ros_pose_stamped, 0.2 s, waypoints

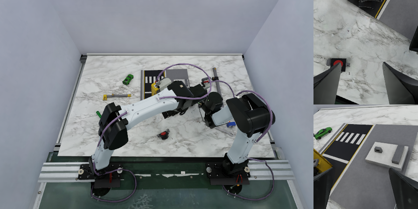R 410 -130 92, 87 49 -4, 46 -84 -28, 85. L 255 -26 152, 52 24 -82, 53 -84 9, 65. Camera -108 40 840, 49 -1 -87, -1 -100 0
right_pose: {position: {x: 0.4102, y: -0.1305, z: 0.0915}, orientation: {x: -0.718, y: -0.083, z: -0.636, w: 0.270}}
right_gripper: {position: 0.0852}
left_pose: {position: {x: 0.2552, y: -0.0264, z: 0.1522}, orientation: {x: -0.913, y: -0.279, z: -0.296, w: 0.040}}
left_gripper: {position: 0.0647}

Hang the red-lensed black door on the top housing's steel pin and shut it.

right_pose: {position: {x: 0.4097, y: -0.1307, z: 0.0908}, orientation: {x: -0.717, y: -0.084, z: -0.637, w: 0.270}}
right_gripper: {position: 0.0860}
left_pose: {position: {x: 0.1865, y: -0.0382, z: 0.1264}, orientation: {x: -0.932, y: -0.283, z: -0.227, w: 0.005}}
left_gripper: {position: 0.0658}
